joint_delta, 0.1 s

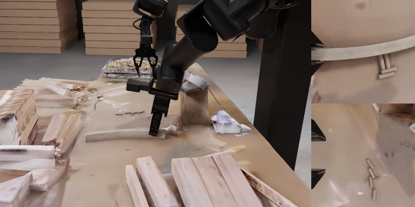R joints 86 -129 -57 -117 -50 46 25, 381 -187 134, 2 19 -98, 100 -6 1, 45. L joints 108 139 61 -100 126 15 47, 384 147 29, 22 -4 -97, -20 -98 -1, 19. Camera 509 1227 580, -11 -92 -38, -99 12 0

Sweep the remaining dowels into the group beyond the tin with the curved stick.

R500500500500500500500501 L506552508521514499514481
